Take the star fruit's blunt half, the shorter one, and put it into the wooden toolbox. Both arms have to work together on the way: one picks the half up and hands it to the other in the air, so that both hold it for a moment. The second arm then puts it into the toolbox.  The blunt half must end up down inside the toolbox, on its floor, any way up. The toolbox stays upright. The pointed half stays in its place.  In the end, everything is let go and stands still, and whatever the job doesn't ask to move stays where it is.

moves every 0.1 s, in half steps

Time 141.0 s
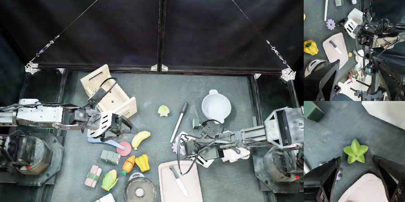C563 R544753320526594524569499428058 L482690316581559504559420491058

hold
hold
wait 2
R500500500500500500460
R500500500500500500460
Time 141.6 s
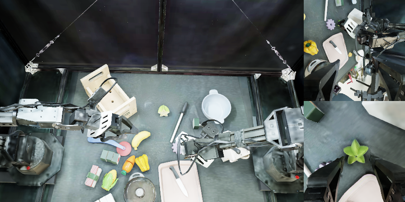C563 R544753320526593524569499428038 L482690316581559504559420491058

R500500500500500500460
R502500499500500500470
R499500498500500500471
R500500500500500500472
R500500500500500500472
R499496498500498500490
R500494500502494499490
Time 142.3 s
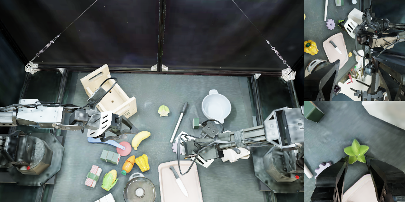C563 R544753320526593524569499428030 L482690316581559504559420491058

R499480498504486502490
R497466500508476503490
R496448498511466506490
R494434500512460508490
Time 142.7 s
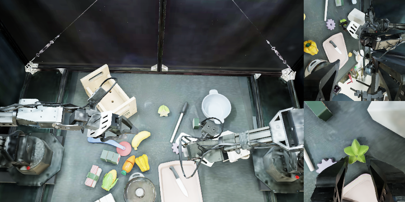C563 R544749320522592532579502438030 L482690316581559504559420491058

R493430498514458507490
R492430499515458508490
R489436499515456508490
R483438499515456508490
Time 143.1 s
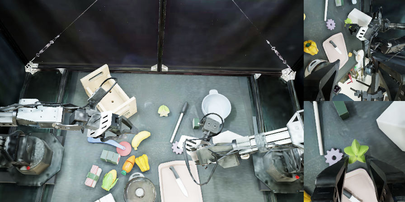C563 R543739321509590543592509461030 L482690316581559504559420491058

R480442499515456508490
R475446498515456508490
R470450497515456508490
R469452498514456509490
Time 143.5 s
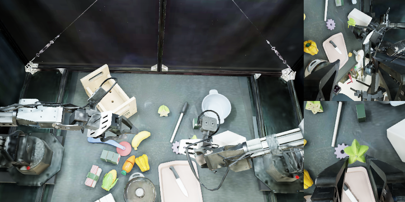C563 R539731321495586551598513487030 L482690316581559504559420491058

R466454498514456509490
R463454497514456509490
R462456496515456508490
R461458494515454508490
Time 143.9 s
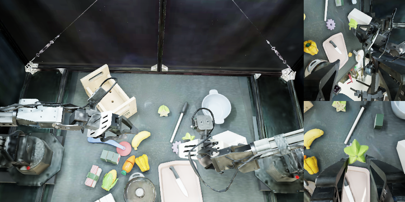C563 R533725321479582554598516514030 L482690316581559504559420491058

R458458494514454509490
R458460494514454509490
R455460494515456511490
R455460494515456511490
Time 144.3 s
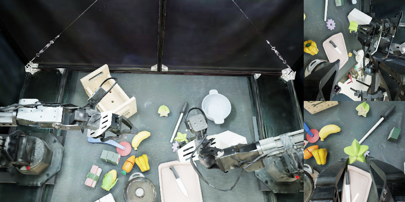C563 R526721321462577552590517541030 L482690316581559504559420491058

R455462494514456509490
R455460497514456509490
R455462500514458509490
R453462498514458509490
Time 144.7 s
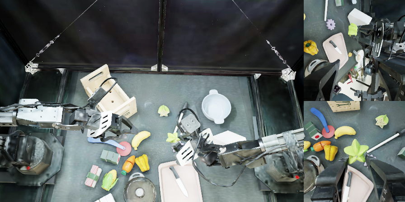C563 R518717320447572545575515565030 L482690316581559504559420491058

R452462497513458512490
R452462497513458512490
R453462498512458511490
R452460497512458511490
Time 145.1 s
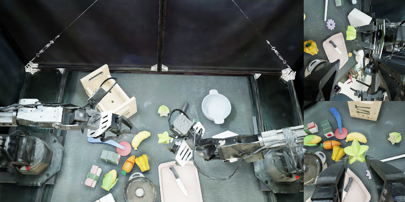C563 R511714320434567535554510583030 L482690316581559504559420491058

R451458495512458511490
R448454495511460512490
R461462494505474512490
R463468497502478511490
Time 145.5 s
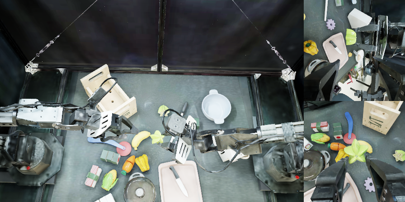C563 R505710319426563524534505594030 L482690316581559504559420491058

R464470495504478510490
R462470496504478510490
R469472498499486508490
R472474498499488508490
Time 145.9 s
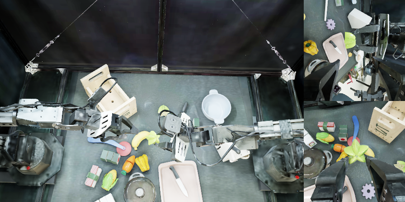C563 R501708319423561516522502598030 L482690316581559504559420491058

R472472498499488508490
R472472498501488510490
R473472500498490510490
R475474498499492508490
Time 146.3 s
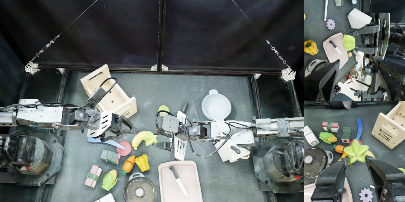C563 R499707318421561511513500599030 L482690316581559504559420491058

R476474500498494510490
R479476500498498507490
R483476502497500508490
R486478502498500507490
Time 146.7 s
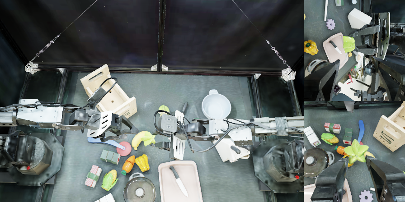C563 R498707318420560508510500599030 L482690316581559504559420491058

R487478503498502507490
R487480503498502507490
R487478503498502507490
R490482504
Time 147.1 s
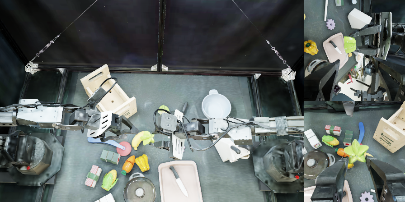C563 R497705318419559508511501599030 L482690316581559504559420491058

R494490502
R497496503
hold
hold
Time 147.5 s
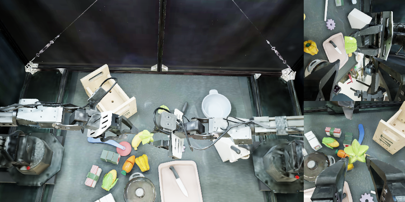C563 R496704318419558508511502599030 L482690316581559504559420491058

hold
L507506502
L510512502
L528530508502498499500
L535544510
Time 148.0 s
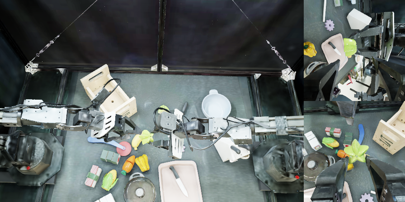C563 R496704318419558508511501599030 L486693317581558505558419491058

L529540509500498497500
L527534506
L525530507
L524528506
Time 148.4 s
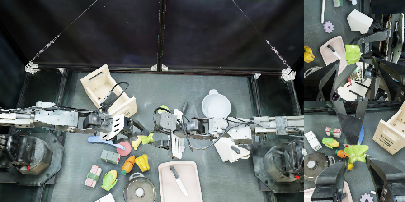C563 R496704318419558508511501599030 L491698317582558505558419491058

L521520506
L518514506
L515506505
L514502507
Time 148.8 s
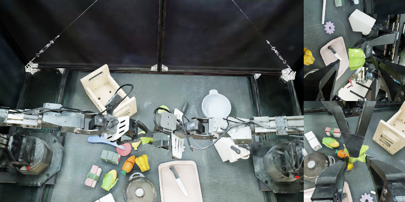C563 R496704318419558508511501599030 L494702317581558505558419492058

L515502505
L515504505
L511500504
L508498506
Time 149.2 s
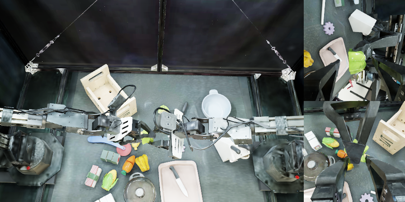C563 R496704318419558508511501599030 L496703317581558505558419491058

L507498505
L504496505502498499460
L504494505502498499460
L503492503502500499460
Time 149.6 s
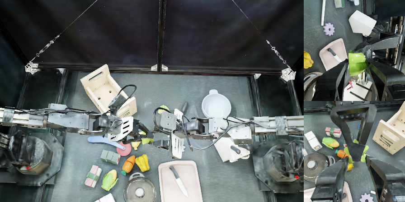C563 R496704318419558508511501599030 L496703318581558506559419492026

L501496502499500498474
L501494502500500497475
L501494502502500499476
L503494500502500499476
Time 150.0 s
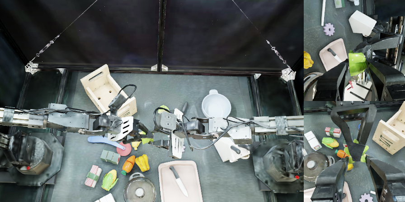C563 R496704319419558509511501599030 L496703318581558506559419492025

L502494499
L503494500
L502496499
L502496499
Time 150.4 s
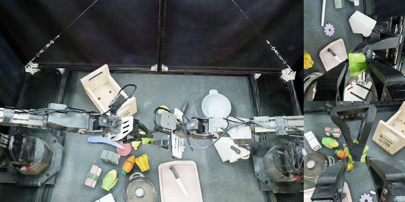C563 R496704319419558509511501599030 L496703318581558506559419491025

L502496499
L501496502
L502496499
L501496502
hold
R500500500500500500530
R500498500500500500530
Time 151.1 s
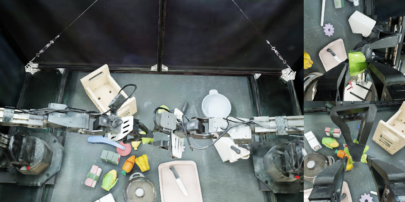C563 R496704319419558509511501599043 L497702318582558506558419492025

R500498500502500499525
R500500500500500500506 L494508500
L496508498
L494508500
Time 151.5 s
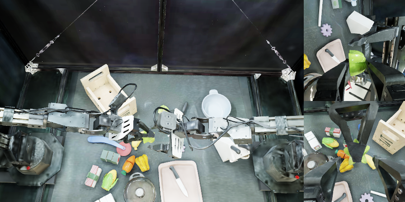C563 R496704319419558509512502599058 L497702318582557506557418492025

L494508500
R507494499 L489504499501504504490
R514490498 L483500499501506507490
R536474495 L469490501502508511490
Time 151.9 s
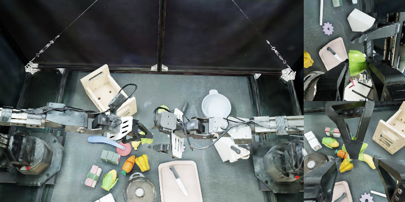C563 R497703319419558509512502599058 L495701317581559504559420488025

R556462494 L460480506503510516490
R567456492 L452482524507516523490
R571460494 L450486541510520526490
R557470495 L451496556509522529490
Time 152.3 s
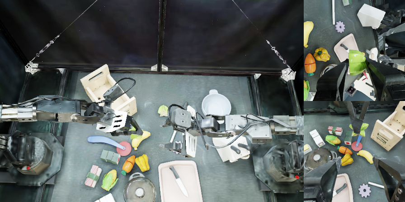C563 R506695317418557508511501599058 L486700322571570499568431474025

R543482497 L452502563508522530490
R526496499 L456506568508522530490
R517502501 L457514569508524530490
R510506502 L473510548504514520490
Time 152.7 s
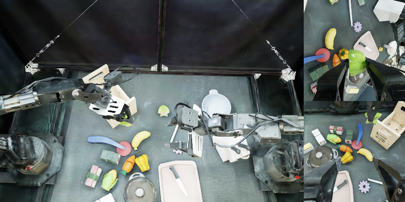C563 R509693317418557508511501599058 L478701333557582495574446459025

R510506502 L474512549504514520490
R510506502 L472514556507518523490
R510506502 L477512549506514519490
R507502502 L474514555504512520490
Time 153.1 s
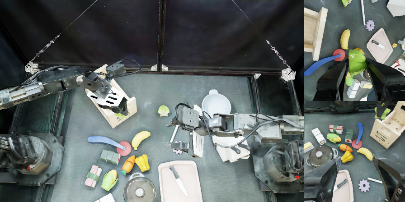C563 R510693317418557508511501599058 L473703341546588493574457449025

R504504502 L470516560507518523490
R503502503 L475514554506512519490
L473514558507514520490
L472518562508518525490
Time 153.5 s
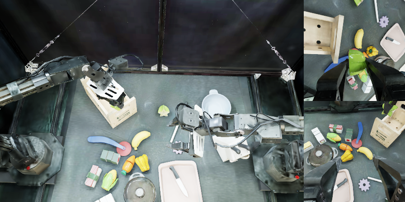C563 R510694317419558508511501599058 L469706350534594494572470438025

L475514554507514520490
L473514558507514520490
L469518564508518522490
L475514554506512519490
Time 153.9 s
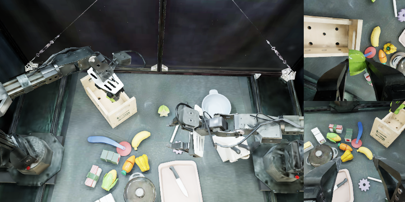C563 R510694317419558508511501599058 L464709360521598496568483428025

L474512552506510519490
L477512549507512518490
L478512548506512516490
L483508539505506512490
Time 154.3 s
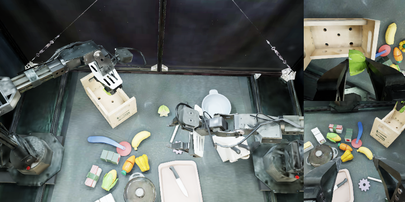C563 R510694317419558508511501599058 L460711367510599499562492422025

L487506530504506510490
L488504526504506510490
L488506526502504509490
L491502523502502506490
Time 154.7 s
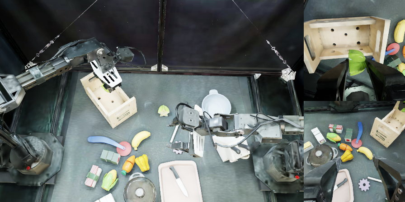C563 R510694317419558508511501599058 L458713371505600500559498419025

L491502521502502506490
L490502516
L493502517501500504490
L492502518501500504490
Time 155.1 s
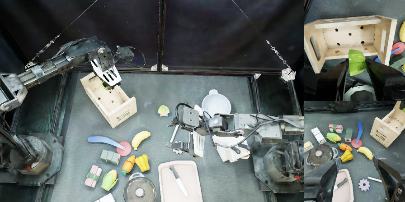C563 R510694317419558508511501599058 L457713373502600502557501418025

L493502517
L496500511
L498498507
L498498504
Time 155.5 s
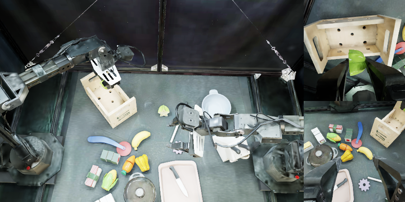C563 R510694317419558508511501599058 L456714375501600502556501417025

L498498504
L500498506
L500498503
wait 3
L501508502
L500516503
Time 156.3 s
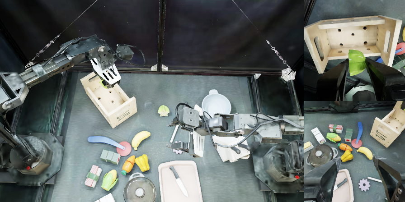C563 R510694317419558508511501599058 L456714375501600502557502418025

L497538500
L493560498
L492578497
L492588497
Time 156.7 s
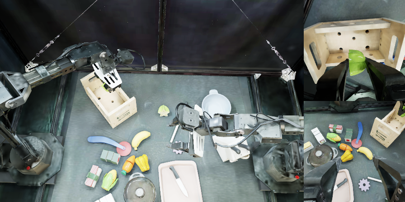C563 R510694317419558508511501599058 L456723376502600503557502418025

L493580495
L490580495
L493584495
L493574495
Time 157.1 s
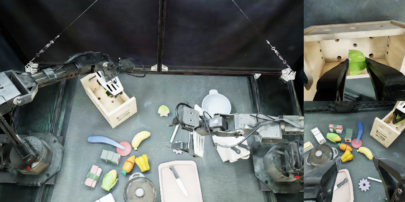C563 R510694317419558508511501599058 L456736376502600503558501418025

L492566494
L493562492
L493552492
L492540494
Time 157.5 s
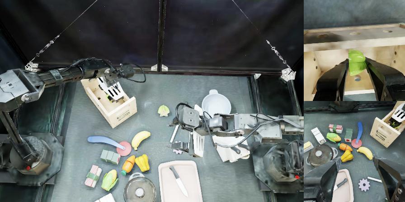C563 R510694317419558508511501599058 L456745376502600503558501418025

L493524492500504503534
L492514491500504503534
L491510492497502503528
L492508491497502503509
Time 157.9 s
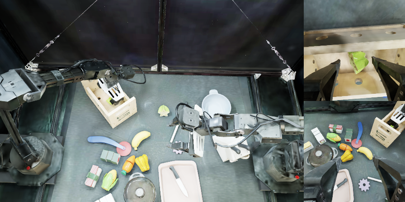C563 R510694317419558508511501599058 L456747377501600503557502418057

L492506491
L495506491
L495504491
L496494495
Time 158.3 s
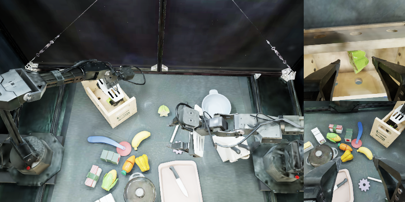C563 R510694317419558508511501599058 L455747376500600502557502418058

L499480498
L502450499
L506422500
L508388506505500496500
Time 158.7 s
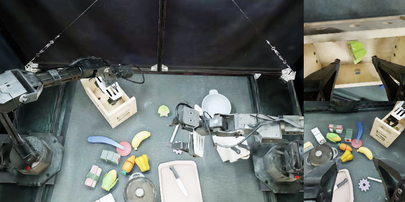C563 R510694317419558508511501599058 L454740375498600501557502418058

L510368505505500496500
L510374505503500495500
L510386505503500495500
L508416503
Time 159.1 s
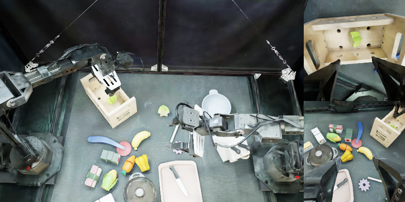C563 R510694317419558508511501599058 L454722375499600501557502418058

L507438502
L507460502
L508474503
L508480503
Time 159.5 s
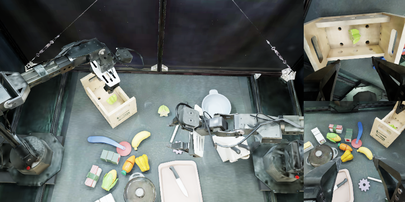C563 R510694317419558508511501599058 L454718375499600501557501418058

L508484503
L508484503
L508484503
L505488503
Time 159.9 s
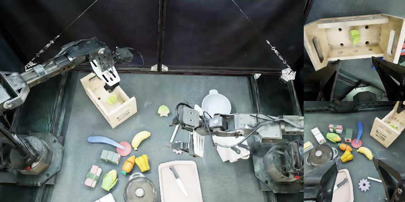C563 R510694317419558508511501599058 L455717376500600502557502418058

L503492500
L501496502
hold
hold
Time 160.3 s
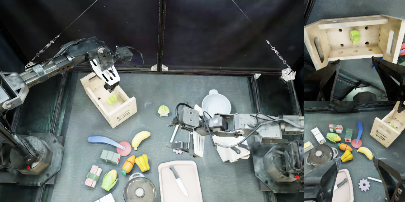C563 R510694317419558508511501599058 L455716376500600502557502418058

hold
hold
hold
hold
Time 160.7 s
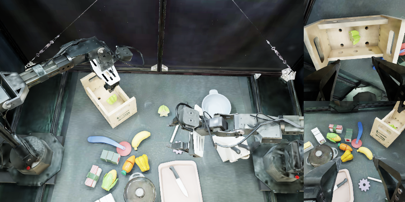C563 R510694317419558508511501599058 L455716376500600502557502418058

hold
hold
hold
hold
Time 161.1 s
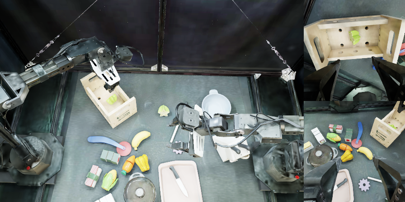C563 R510694317419558508511501599058 L455716376500600502557502418058

hold
hold
hold
